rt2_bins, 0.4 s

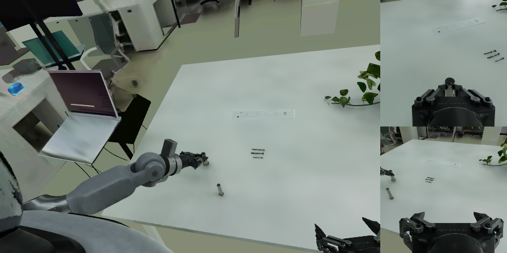R 304 -328 193, 79 25 -56, 29 -96 -1, 102. L 584 94 50, 69 -32 -65, -42 -91 0, 19. Camera 0 -205 801, 67 36 -65, 26 -93 -25

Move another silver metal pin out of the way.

0 128 128 128 128 128 128 0 176 108 125 128 128 128 255
